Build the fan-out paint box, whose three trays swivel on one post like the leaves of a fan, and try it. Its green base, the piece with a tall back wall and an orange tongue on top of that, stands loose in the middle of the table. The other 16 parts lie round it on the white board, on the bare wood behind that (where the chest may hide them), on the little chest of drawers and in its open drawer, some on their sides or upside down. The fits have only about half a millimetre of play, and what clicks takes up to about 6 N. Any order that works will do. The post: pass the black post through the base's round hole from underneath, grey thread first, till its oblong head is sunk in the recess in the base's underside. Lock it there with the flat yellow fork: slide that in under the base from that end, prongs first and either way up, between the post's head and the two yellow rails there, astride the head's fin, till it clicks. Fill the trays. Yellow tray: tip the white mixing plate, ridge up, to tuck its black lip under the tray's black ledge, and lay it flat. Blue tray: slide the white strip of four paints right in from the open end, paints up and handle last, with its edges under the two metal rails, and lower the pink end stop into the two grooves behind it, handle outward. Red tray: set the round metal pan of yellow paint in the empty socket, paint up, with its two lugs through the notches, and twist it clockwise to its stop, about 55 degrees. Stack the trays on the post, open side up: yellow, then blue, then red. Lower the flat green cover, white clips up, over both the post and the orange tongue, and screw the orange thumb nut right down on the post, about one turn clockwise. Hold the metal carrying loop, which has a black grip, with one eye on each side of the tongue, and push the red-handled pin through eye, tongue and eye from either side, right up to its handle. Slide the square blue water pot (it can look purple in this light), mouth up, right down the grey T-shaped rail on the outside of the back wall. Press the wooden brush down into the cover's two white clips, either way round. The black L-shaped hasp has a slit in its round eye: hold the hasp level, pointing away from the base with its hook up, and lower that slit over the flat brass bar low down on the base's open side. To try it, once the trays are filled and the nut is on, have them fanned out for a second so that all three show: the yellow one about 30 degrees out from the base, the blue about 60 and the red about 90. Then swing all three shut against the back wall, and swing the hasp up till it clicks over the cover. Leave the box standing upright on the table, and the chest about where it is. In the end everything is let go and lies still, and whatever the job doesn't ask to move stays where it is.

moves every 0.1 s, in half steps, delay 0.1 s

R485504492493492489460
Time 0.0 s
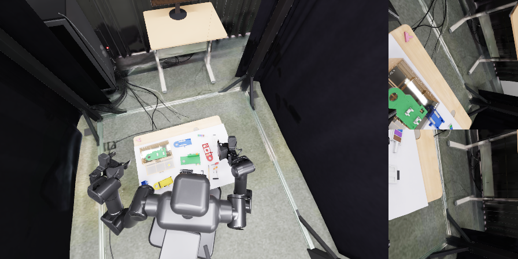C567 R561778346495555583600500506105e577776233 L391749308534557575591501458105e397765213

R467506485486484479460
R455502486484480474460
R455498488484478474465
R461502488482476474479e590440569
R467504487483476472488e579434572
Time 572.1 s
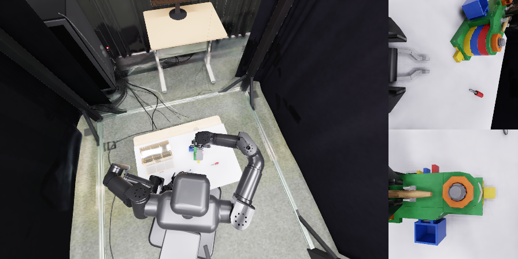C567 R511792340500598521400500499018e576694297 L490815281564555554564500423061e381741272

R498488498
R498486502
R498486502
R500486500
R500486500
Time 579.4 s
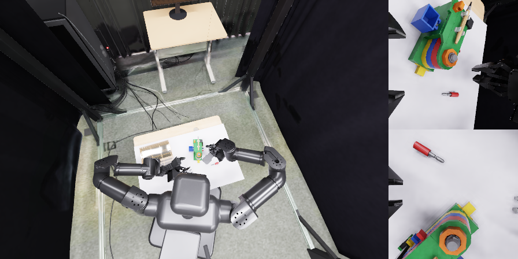C567 R538795321492599507429489569018e607700277 L492796302574557535543499410070e375722274

R513510487496510502500 L499484528500506500500
R513510487496510502500 L499484528500508500500
R511510485496510502500 L497484530502508500500
R511510485496510502500 L497484530502506500500
R511510487496508502500 L497486530500506500500
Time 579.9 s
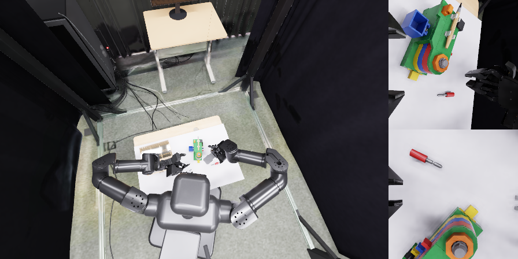C567 R541796318491599505435490576018e610701275 L492792309577557530537499407070e375719275

R509510489498506502500 L498490522
R509510489498508502500 L500492524502506500500
R511510487496508502500 L502492522500508500500
R513510487496510502500 L499490532502508500500
R513510487496510502500 L501490530502508500500
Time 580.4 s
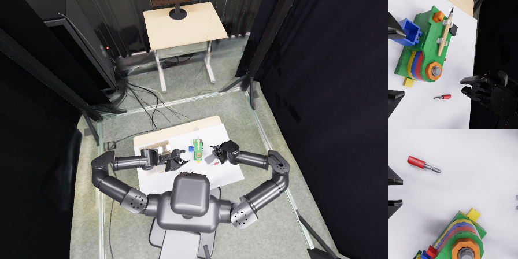C567 R544798317490599504441491580018e612702272 L492789314579556525531499405070e376717277

R511510485496510502500 L501490532502508500500
R511510487496510500500 L501490530500508500500
R511510487496510500500 L499490532500508498500
R509510489498506502500 L500492524
R509510489498506502500 L499494526502504500500
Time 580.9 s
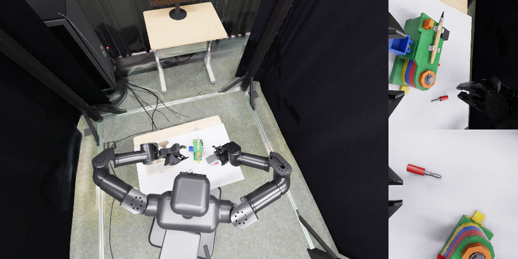C567 R547799314489599502448493585018e614703270 L493787321581556520524499403070e378716280

R511510487496508502500 L501494526500508498500
R511510487496510502500 L501494532502508498500
R511510487496510502500 L499496532502508498500
R511508487496510502500 L501494530500508498500
R511508487496510500500 L499494534500508498500
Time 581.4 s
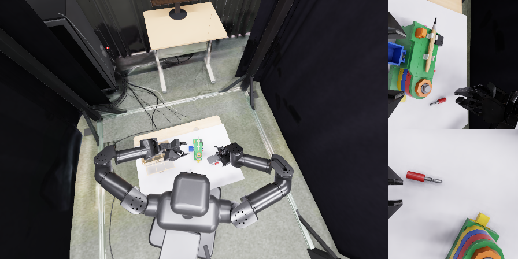C567 R550800312488599500455495589018e615704267 L493786328583554513516499401070e380715283

R511508489496508500500 L501494532502508498500
R507508491498506502500 L499496526
R507508491498506502500 L500498522500504498500
R509508491498506500500 L500500520500506498500
R507508491498506500500 L500502522502504498500
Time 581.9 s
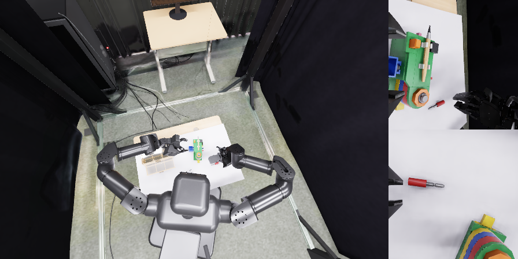C567 R553802310488599499461496592018e617704265 L493785334585553509511499401070e382716286

R507506491496506502500 L500502518500504498500
R507506491496506502500 L500502516500504498500
R507506493 L498500516500504498500
R505506494498504500500 L499500512
R505506494 L499502512500502500500
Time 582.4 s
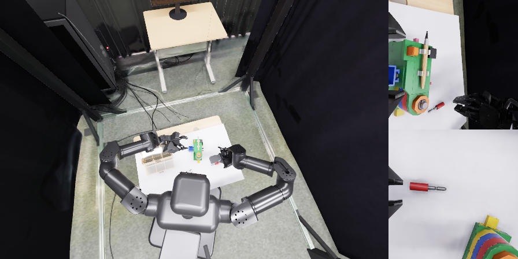C567 R554802309487599497465498594018e618705263 L494785338586551506507500400070e385716288

R505506494500504500500 L501502510500504500500
R503504494 L501500510
R503504492498504500500 L499500508502502498500
R503506494 L499500506
R502506496 L499502506
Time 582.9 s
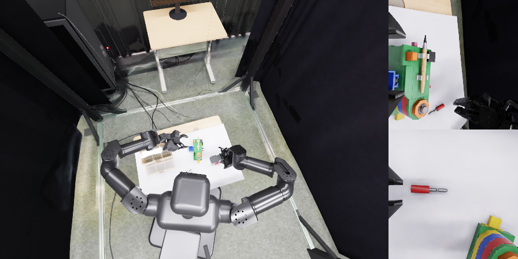C567 R555803308487599497468499595018e618705263 L494785340586550504505500400070e386717290

R502504496498502502500 L501500506500502500500
R502504496 L499500506
R502504496 L499500506500502500500
R502504496500502500500 L500500504
R502504496 L502500504500502498500
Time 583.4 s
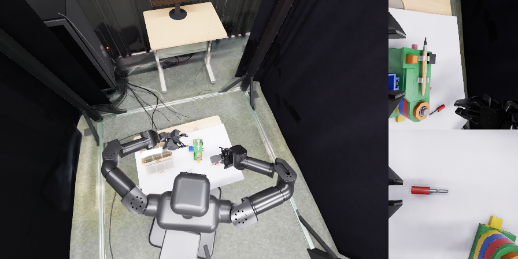C567 R556803308487599497469499595018e618705262 L494785341586550503503501400070e387717291

R500504496 L500500504
R500504496498502500500 L499502506
R503504494 L499500506500502500500
R502502496 L500500504
R502502498500502500500 L499500506
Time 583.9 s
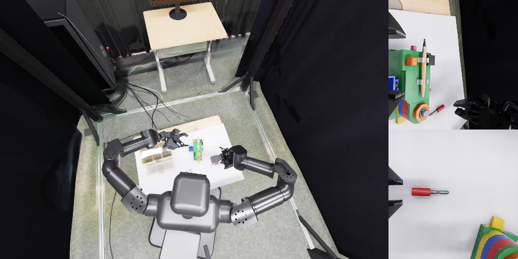C567 R556803307487599496470500596018e618706262 L494785343587550502502501400070e388717291

R502502498 L502500504500502500500
hold
hold
hold
hold
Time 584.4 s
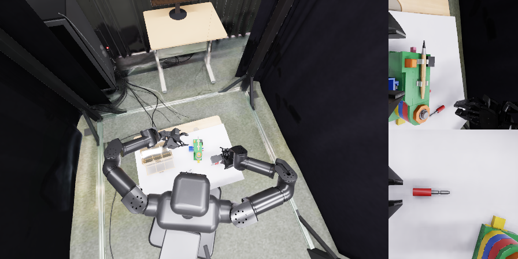C567 R556804307487599496471500596018e619706261 L494785343587550501501501400070e388717291

hold
L497504488500498500500
L496506478498494502500
L497508470498492504500
L497506468498492504500
L497504468498492502500
L497506468498492504500
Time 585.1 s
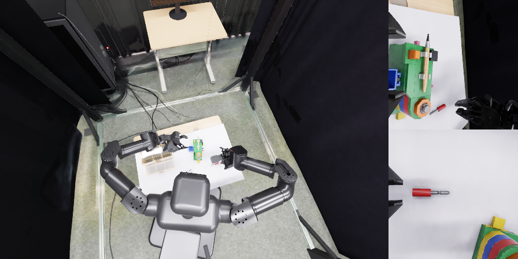C567 R556804307487599496471500596018e619706261 L493787337586551507508500400070e385717288

L497506466498492504500
L499504474
L497506474498494502500
L497508474500492504500
L497508466498492504500
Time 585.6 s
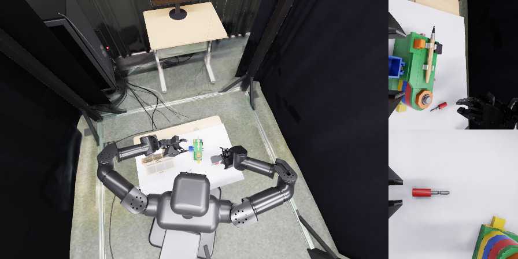C567 R556804307487599496471500596018e619706261 L493788331584553513515500401070e381717285

L497506466498492502500
L497508468498492502500
L497508468498492502500
L497508466498492502500
L497508472498494502500
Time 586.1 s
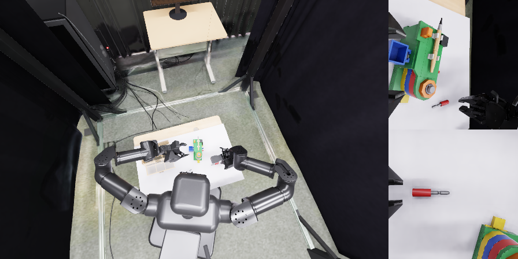C567 R556804307487599496471500596018e619706261 L492789324582555519523500403070e378717281

L497508472498494502500
L495508471500492502500
L497510466498492502500
L497510466498492502500
L497510468498492502500
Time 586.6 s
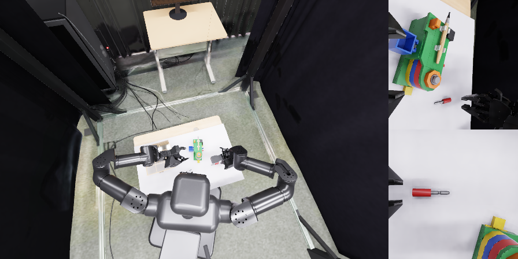C567 R556804307487599496471500596018e619706261 L492791317579556524530500404070e376718278

L495510467498494502500
L495508467498494502500
L497508472498494502500
L499510472500494502500
L497512472500492502500
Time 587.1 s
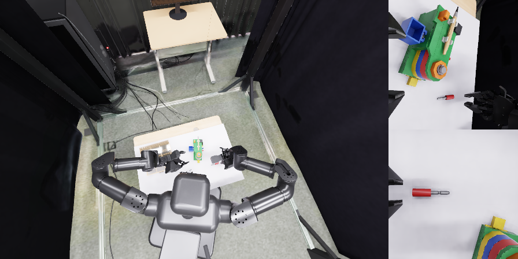C567 R556804307487599496471500596018e619706261 L491792311577557529535500406070e375719275

L495514467498492500500
L495514467498492500500
L497512468498492502500
L497510468498492500500
L497512468500492500500
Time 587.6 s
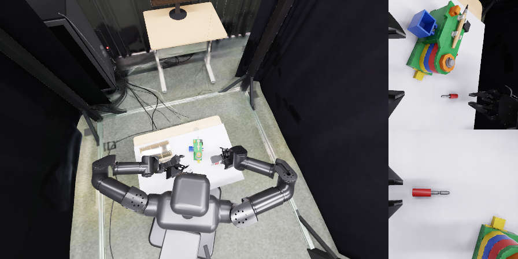C567 R556804307487599496471500596018e619706261 L490795304574557535542500409070e374721273

L497512472498492502500
L499510472498494500500
L499512472500494500500
L497516468498492500500
L499514468498492500500
